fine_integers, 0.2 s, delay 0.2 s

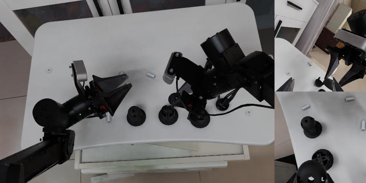R 301 20 131, 2 66 -75, 93 -29 -23, 34. L 323 148 176, 49 -87 10, -76 -37 54, 49. Camera 0 11 849, 40 14 -90, 5 -99 -13
30073,1985,13075,-20766,-13972,-5437,3425,32297,14823,17621,15464,-3811,12111,4942

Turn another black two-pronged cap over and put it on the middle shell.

29657,2083,12191,-20876,-17234,-4612,0,32829,17266,17561,15848,-1705,9971,4972
